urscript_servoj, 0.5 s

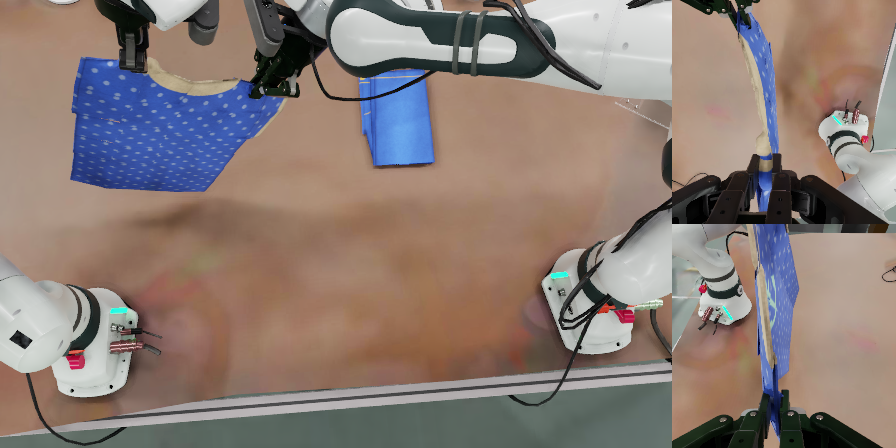R joints 23 10 36 -104 33 136 -62, 313 112 396, -15 62 -77, 98 20 -3, 12. L joints -45 -12 -8 -89 8 63 41, 267 243 573, -2 26 -96, -100 1 2, 11. Camera -153 14 1202, 27 -2 -96, -8 -100 -1
servoj([0.3978, 0.1720, 0.6306, -1.8136, 0.5774, 2.3656, -1.0884]) # right
rq_move(218) # right
servoj([-0.7808, -0.2094, -0.1401, -1.5513, 0.1314, 1.1018, 0.7166]) # left
rq_move(221) # left

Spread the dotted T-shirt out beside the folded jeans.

servoj([0.4601, -0.1327, 0.6786, -1.9567, 0.5040, 2.1408, -0.7549]) # right
rq_move(255) # right
servoj([-0.8262, -0.4987, -0.2121, -1.8378, -0.0677, 1.1455, 0.5388]) # left
rq_move(255) # left
